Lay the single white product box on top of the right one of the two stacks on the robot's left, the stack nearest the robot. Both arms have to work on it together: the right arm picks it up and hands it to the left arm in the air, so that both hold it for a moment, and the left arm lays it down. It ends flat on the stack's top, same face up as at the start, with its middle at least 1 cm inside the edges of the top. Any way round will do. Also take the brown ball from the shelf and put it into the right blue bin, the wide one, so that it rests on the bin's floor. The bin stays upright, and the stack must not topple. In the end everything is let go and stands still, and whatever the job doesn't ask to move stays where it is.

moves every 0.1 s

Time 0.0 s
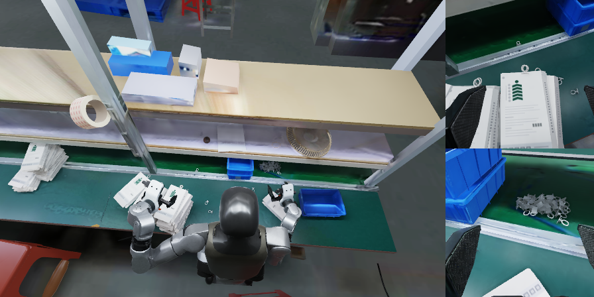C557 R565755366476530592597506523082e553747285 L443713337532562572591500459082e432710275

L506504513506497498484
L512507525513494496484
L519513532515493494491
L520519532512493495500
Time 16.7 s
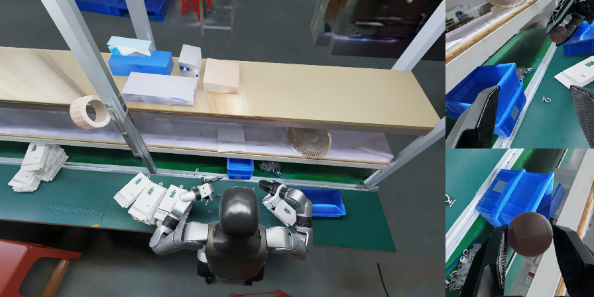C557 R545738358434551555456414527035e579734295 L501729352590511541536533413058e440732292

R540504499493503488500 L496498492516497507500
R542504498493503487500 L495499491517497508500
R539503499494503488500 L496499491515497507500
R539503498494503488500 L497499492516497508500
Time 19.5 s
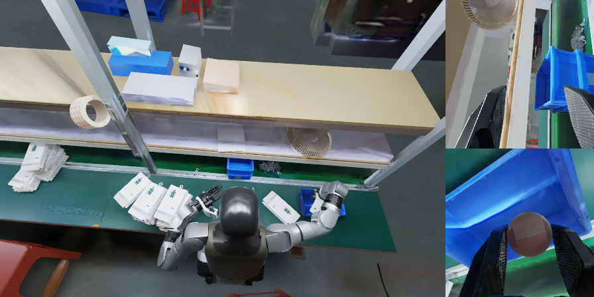C557 R611757346509599513415500552035e589703307 L499730346579500562509599488047e448738279

R507497500501503499500 L505505500513499509500
R506496500501503499500 L505505499511500508500
R507496499501503499500 L504504498505500504500
R506496499501503499500 L502503497
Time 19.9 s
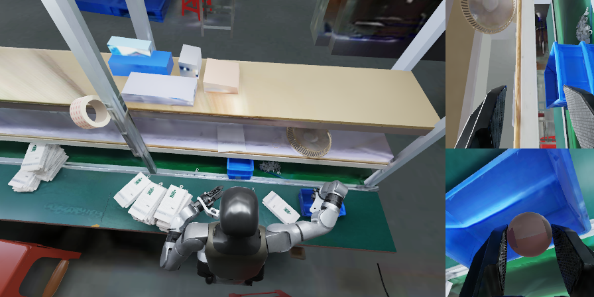C557 R611757346508599514415500553035e589703308 L500731347578499562501600500047e450739279

R506496499501503499500 L502502497
R506496499 L502502496
R504497500 L502502496
R502498500 L502502497
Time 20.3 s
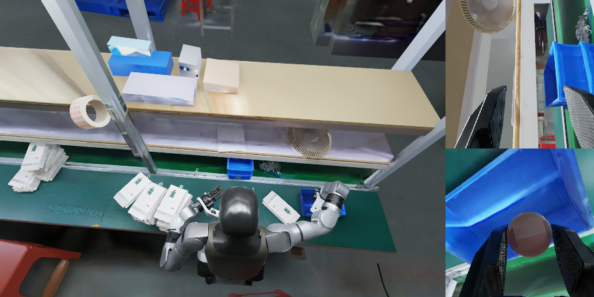C557 R612756346509599514416500555035e589702308 L500731347578499563501600500047e450739278

R502499499 L502501498
L502501499
hold
hold
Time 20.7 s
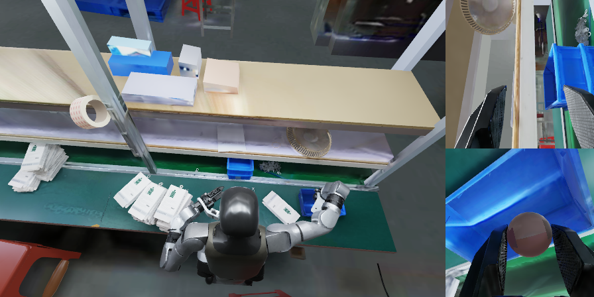C557 R612756345510599514417501555035e589702308 L500731346578499562502600499047e450739278

hold
hold
R501515504
R503527508
R505529507
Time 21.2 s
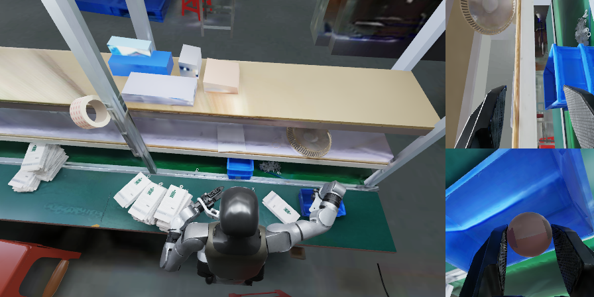C557 R612761348509598515416499555035e588704310 L500731346578499562502600499047e450739278

R507526504
R506523502
R504522502
R504517502
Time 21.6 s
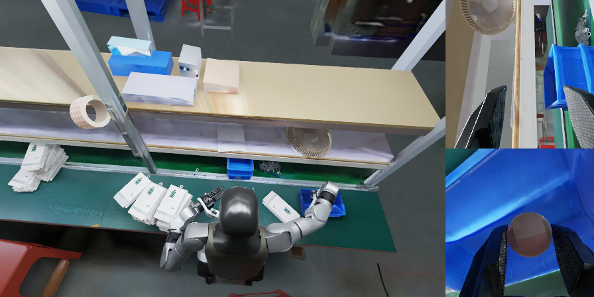C557 R613768349509598515416499555035e586707314 L500731346578499562502600499047e450739278

R504514500
R504512499
R503510499
R503509500
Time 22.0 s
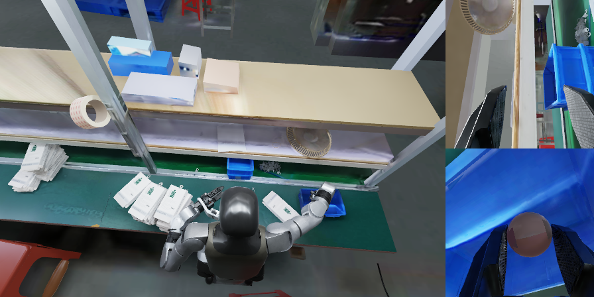C557 R614772350509598515417499555035e583709317 L500731346578499562502600499047e450739278

R502509500
R503510498
R504507497
R503504498
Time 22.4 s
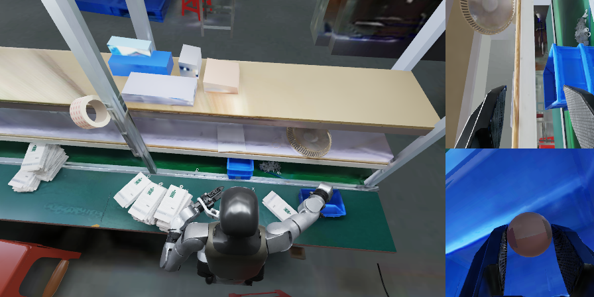C557 R614775350509598516417499555035e581710320 L500731346578499562502600499047e450739278

R503501498
R502501498
R502500499
hold
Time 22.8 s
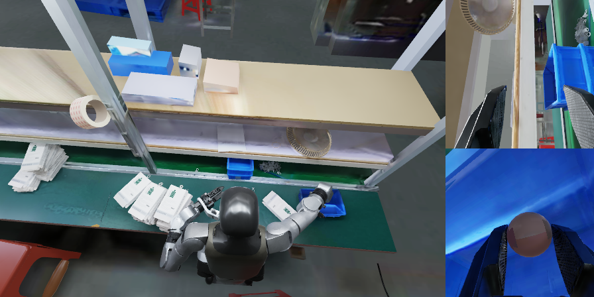C557 R614775350510598515417500555035e580710321 L500731346578499562502600499047e450739278

hold
hold
R500500500500499500517
R500500500500499500517
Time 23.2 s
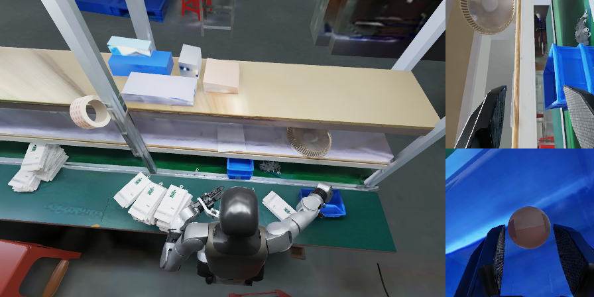C557 R614775350510598515416500555044e580710322 L500731346578499562502600499047e450739278

R500500501500500500512
hold
hold
hold
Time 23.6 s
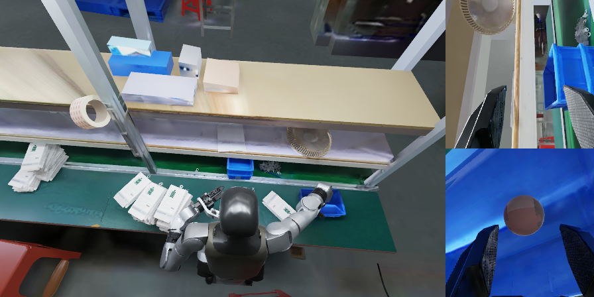C557 R614775350510598515416500555051e581710321 L500731346578499562502600499047e450739278

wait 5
R498481497
R496462494
R480450499502500504506
R461454510502499507506
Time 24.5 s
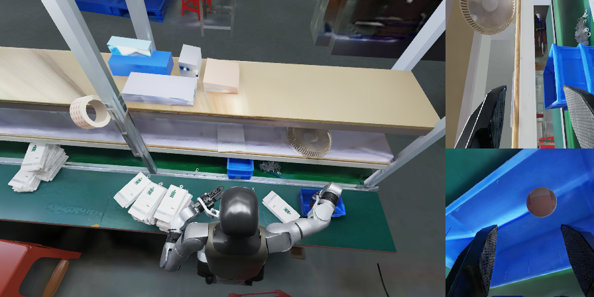C557 R615764346514598511418505557055e587705311 L500731346578499562502600499047e450739278

R453469516503503509500
R451483518502506509500
R450492519503508509500
R449494522503509509500e500505498
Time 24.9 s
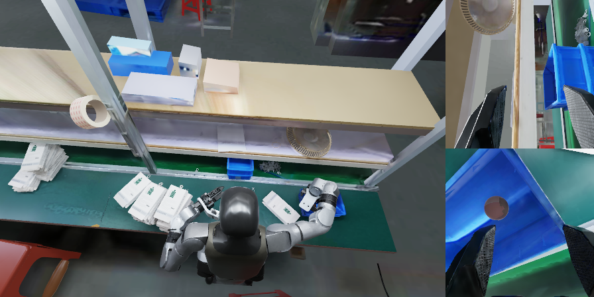C557 R601760350509599509422501563056e588706309 L500731346578499562502600499047e450739278

R451496520502510509500e499503500
R453499517500510509500
R462510512498509507500
R471517510498506506500
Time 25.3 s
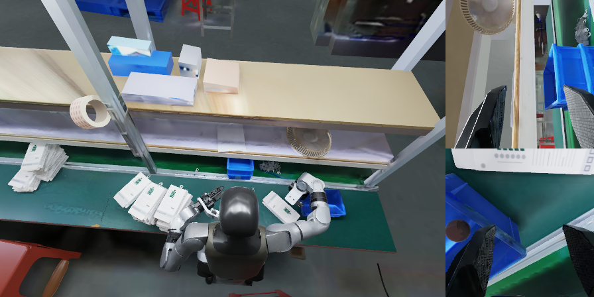C557 R587762355503600506429498570056e587709310 L500731346578499562502600499047e450739278

R480520509497504504500
R490511507499503502500
R497510504499502501500
R499509503
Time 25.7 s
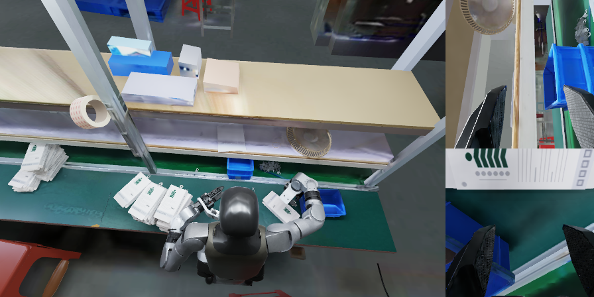C557 R584768356502600502431500573056e585713313 L500731346578499562502600499047e450739278

R499511503499500501500
R498508504
R498506504500500502500
R498505504
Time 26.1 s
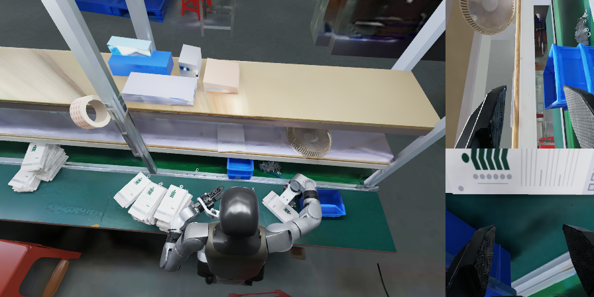C557 R585773356502600499432502573056e583714316 L500731346578499562502600499047e450739278

R497505504500500502500
R497505504
R497504504
R497501503
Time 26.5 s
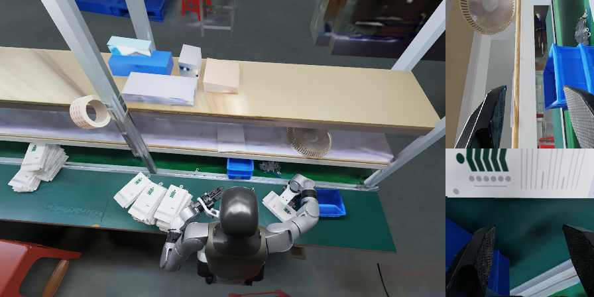C557 R585775356502600498432503573056e581715317 L500731346578499562502600499047e450739278

R497499504
R496497504
R496497504
R496497504
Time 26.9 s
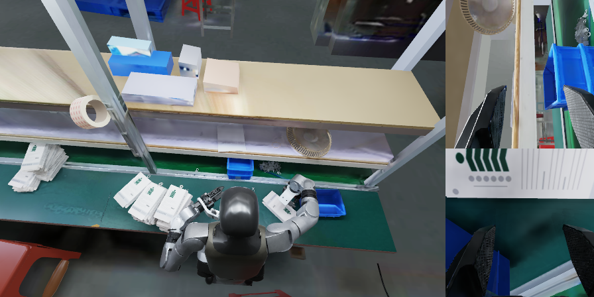C557 R585775356502600498431503573056e581715317 L500731346578499562502600499047e450739278

R497497504
R497497503
R498498502
R498499502
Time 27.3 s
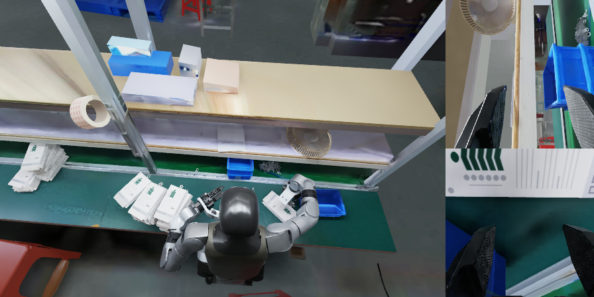C557 R584775357501600499431501572056e581715317 L500731346578499562502600499047e450739278

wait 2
R498502501
R496504501500501500500
R495506501
R494508501
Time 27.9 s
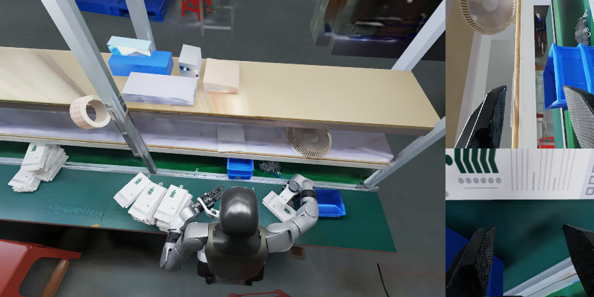C557 R583776358500600500432500573056e581716317 L500731346578499562502600499047e450739278

R494508500499500500500
R495509500
R497507499
R499506499
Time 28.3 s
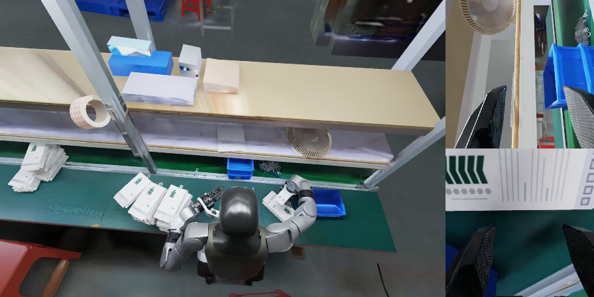C557 R581778358500600499432500574056e580717318 L500731346578499562502600499047e450739278

R500505500
R500506499
R500506499
R500506500
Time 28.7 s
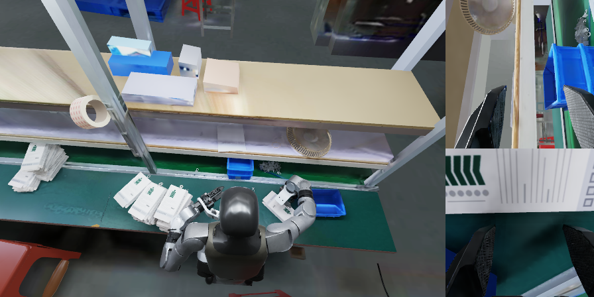C557 R581780358500600499433500574056e579718318 L500731346578499562502600499047e450739278

R500506500
R501506499
R500505499
R500506499
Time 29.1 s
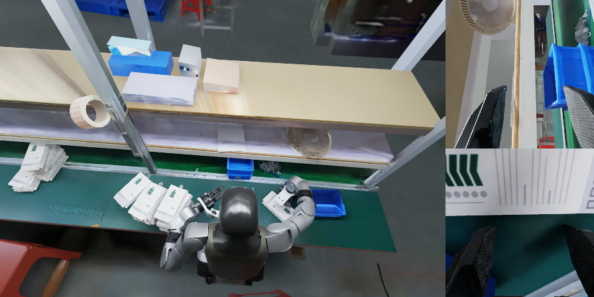C557 R581781358500600499433500574056e579718319 L500731346578499562502600499047e450739278

R500500500500500500500
R500500500
hold
hold
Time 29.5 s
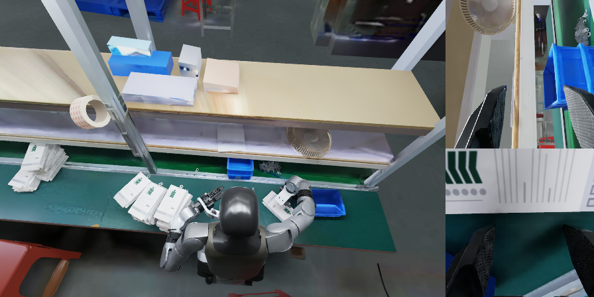C557 R582781358500600500433500574056e579718319 L500731346578499562502600499047e450739278

hold
R493501494499495500500
R485501489498491501500
R478501484497486501500
R476501483496485502500
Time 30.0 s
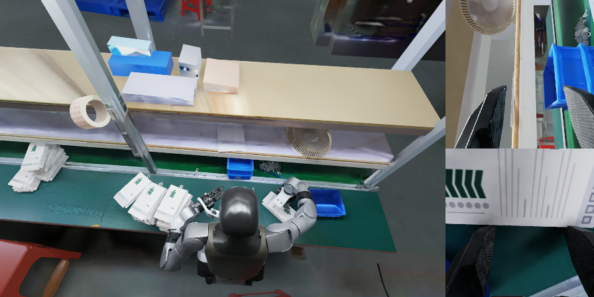C557 R578780355500600498426501567056e580719316 L500731346578499562502600499047e450739278

R474501478495482503500
R473501474493480505500
R474502468493485505500
R476502465492492505500
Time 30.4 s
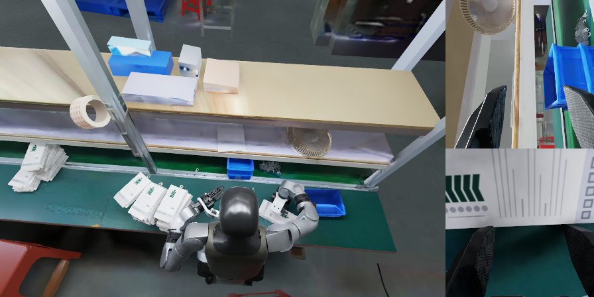C557 R569780348496600492415501553056e582720313 L500731346578499562502600499047e450739278

R478502465495497503500
R477502465497498502500
R477502464
R477502463
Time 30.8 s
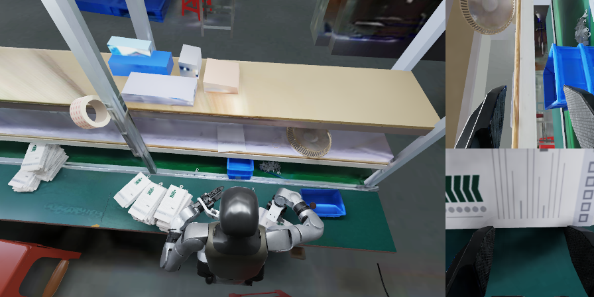C557 R563781337495599490415501553056e585720305 L500731346578499562502600499047e450739278

R479502465
R482502471
R486502476
R491502483e503497495
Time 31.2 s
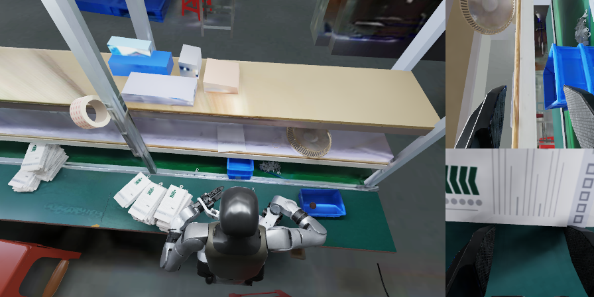C557 R557781329494599489415501552056e587721300 L500731346578499562502600499047e450739278

R492502485499498500500e502496498
R493502485498496500500
R491502485498496501500
R493502487499496500500
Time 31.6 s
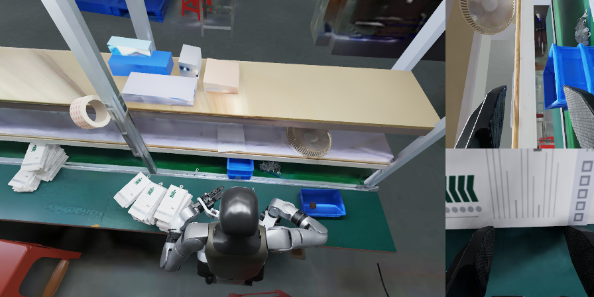C557 R555781325494599488413501550056e587720299 L500731346578499562502600499047e450739278

R494502488499496500500
R493502488499496500500
R493502488499496500500
R494502489499497500500
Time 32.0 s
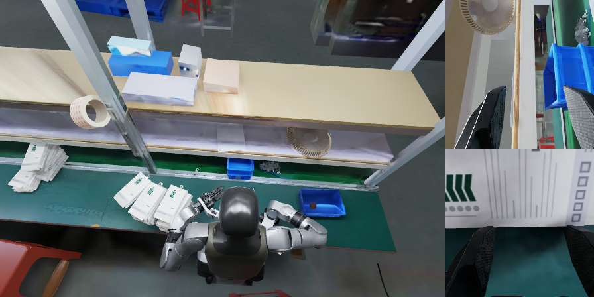C557 R553781323495599489412501547056e587720299 L500731346578499562502600499047e450739278

R496502491
R497502493e501498501
R498502493e501498501
R498502493
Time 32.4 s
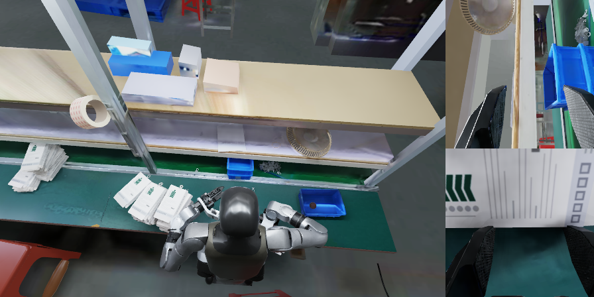C557 R553780323495599489411501546056e587720299 L500731346578499562502600499047e450739278

R499502494
R499502495
R499502495
R499502495
R500487497
R500472499
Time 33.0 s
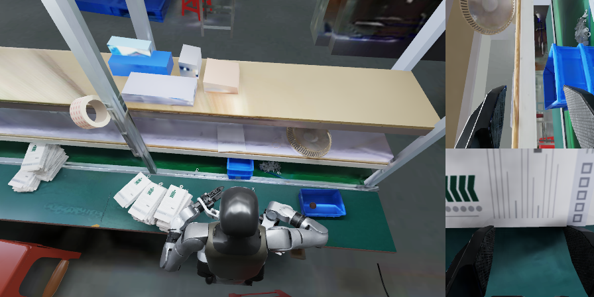C557 R553779322496599488411502546056e588718298 L500731346578499562502600499047e450739278

R501472494504505504525
R500482491510511507525
R501491488513514509515
R499492495517514509500
